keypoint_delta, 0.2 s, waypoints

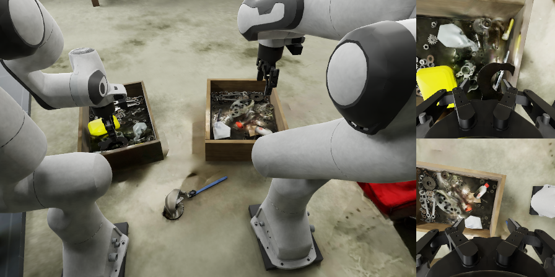R 188 473 727, -1 100 0, 13 1 -99, 85. L -362 657 685, 1 100 -1, 40 -1 -92, 64. Camera 794, 0 71 71, 100 0 0

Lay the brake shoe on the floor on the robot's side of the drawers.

L500511500500500494496501502
